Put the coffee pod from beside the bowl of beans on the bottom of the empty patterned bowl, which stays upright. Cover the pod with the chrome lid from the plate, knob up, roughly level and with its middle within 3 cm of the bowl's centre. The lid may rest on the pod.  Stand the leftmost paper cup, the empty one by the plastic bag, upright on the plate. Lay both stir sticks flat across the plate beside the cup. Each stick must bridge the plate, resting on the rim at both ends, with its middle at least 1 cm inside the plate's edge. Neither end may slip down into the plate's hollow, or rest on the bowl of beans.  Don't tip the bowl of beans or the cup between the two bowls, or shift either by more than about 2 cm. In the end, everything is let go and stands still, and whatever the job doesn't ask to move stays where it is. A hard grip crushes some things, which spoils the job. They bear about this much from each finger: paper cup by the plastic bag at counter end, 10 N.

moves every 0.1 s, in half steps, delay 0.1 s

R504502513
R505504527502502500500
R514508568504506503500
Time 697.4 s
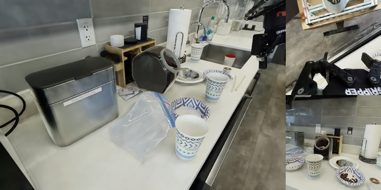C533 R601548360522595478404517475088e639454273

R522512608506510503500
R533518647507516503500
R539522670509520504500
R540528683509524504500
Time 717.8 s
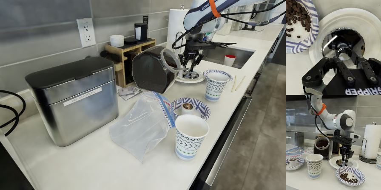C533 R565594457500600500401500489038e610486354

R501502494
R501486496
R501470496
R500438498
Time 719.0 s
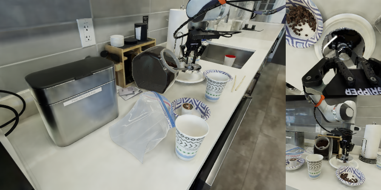C533 R565581456500600501401500489038e611480350

R497482504
R495482505
R495484507
R495490505
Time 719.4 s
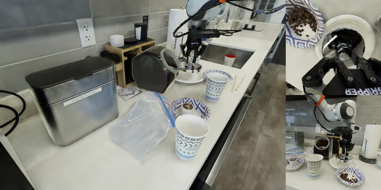C533 R566579456501600500401501489038e611480349

R495498503
R496504501
R496506501
R496506501
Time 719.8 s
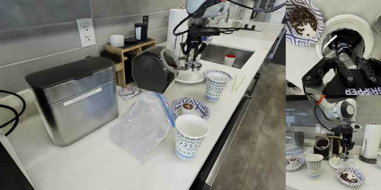C533 R565578456501600500401501489038e611480350

R498506502
R497504504
R497504504
hold
hold
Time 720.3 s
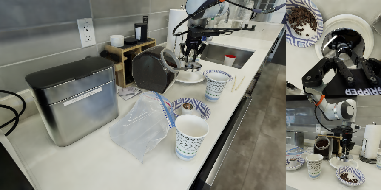C533 R565579456501600500401501489038e611481350

hold
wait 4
R502486492
R501474482
R507442452
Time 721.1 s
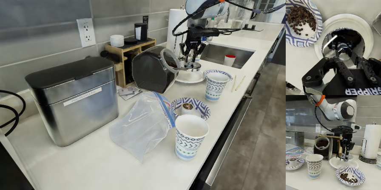C533 R565579456500600500401500489038e611479349

R515412421
R530398375
R545394340
R556410311
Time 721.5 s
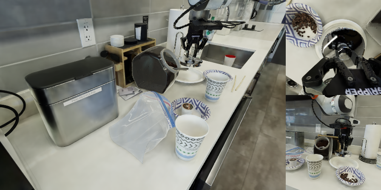C533 R565567448499600500401499488038e614472341

R561426296
R555448285
R546464281
R523480282502506498490
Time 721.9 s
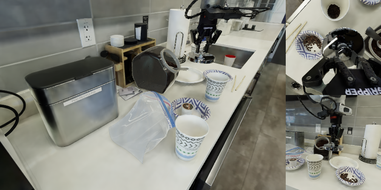C533 R569556423500600498401500486038e621459321

R502492289504506499490
R473508301506506499490
R454520314508506502490
R432538334508506502490
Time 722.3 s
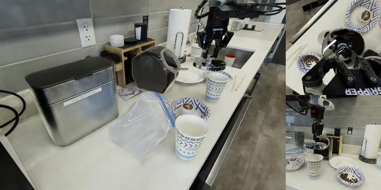C533 R564555395501600496401500486038e625453302

R420550352508506502490
R414570376506506501490
R410586393506506501490
R431602424506506501490
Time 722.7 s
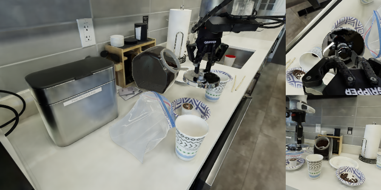C533 R549562375501600498401501486038e625452296

R449614449504506501490
R476606477502506500490
R497594495504506501490
R507572505504504499490
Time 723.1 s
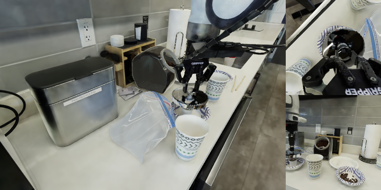C533 R541576367500600497401499488038e621453300

R511556506506504499490
R513534507509502498490
R515520505509502498490
R517512505509502498490
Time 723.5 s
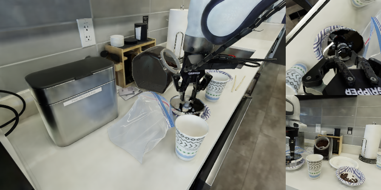C533 R541582368499600496401499488038e618454304

R515508505509502498490
R515508505509502498490
R516508503509502498490
R516508501506502499490
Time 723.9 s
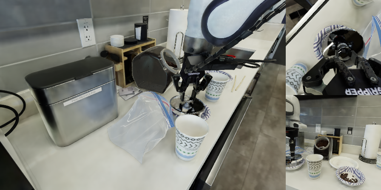C533 R541582368500600498401500489038e618454304

R515506499
R513506496
R513506496
R509506496
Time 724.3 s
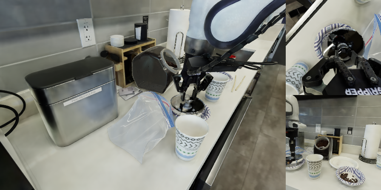C533 R542582369499600500401499489038e619454304

R507506495
R505504497
R503504496
R503504496
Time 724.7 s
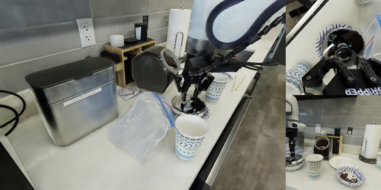C533 R542583368500600500401500489038e619454303

R503504496
R500504498
R500504498
R500504498
R500504498
R500504498
R500504498
R500504498
R500504498498500498518
R500504498498500498518
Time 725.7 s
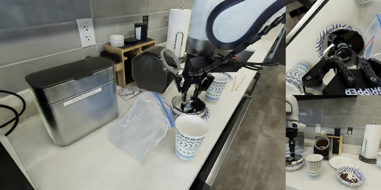C533 R543583368500600500401500489038e619454303

R500504498498500498518
R496498501500500500511
R488488508
R486486510
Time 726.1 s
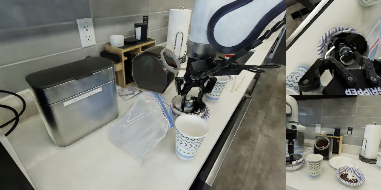C533 R544585367501600499401501489056e619454304

R486486510
R488486508
R491490504
R496496501
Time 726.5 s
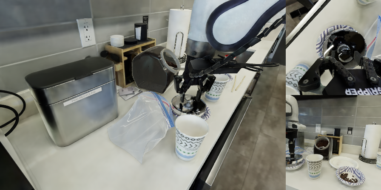C533 R543583368500600500401500489056e619454304

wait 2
R502484498
R502468498
R517438509
R531410518498504500500
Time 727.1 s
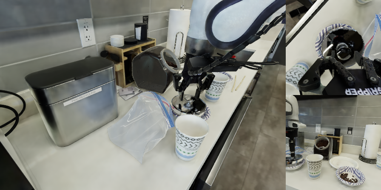C533 R542581369500600501401500489056e620453302

R567406545498510500505
R597412567498516502505
R622434584495522503500
R637454593493526503500
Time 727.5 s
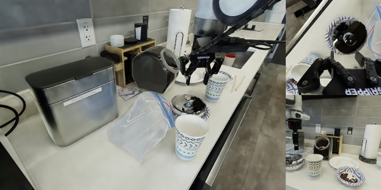C533 R554568379502600503400502498061e625452297

R638472596493530505500
R636482597493532505500
R632492599495532503500
R631498600495532503500
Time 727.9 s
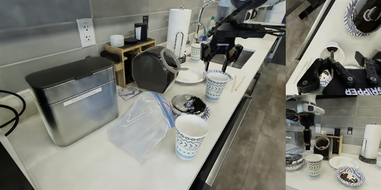C533 R576564395501600502402501517061e629452297

R629508604495534503500
R632516609494534501500
R633526613494532501500
R632532617494532499500
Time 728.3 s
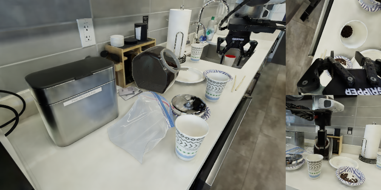C533 R596564410500600502407499537061e630453303

R630544617496530499500
R628552618496528499500
R622568617498524500500
R616580618498520502500
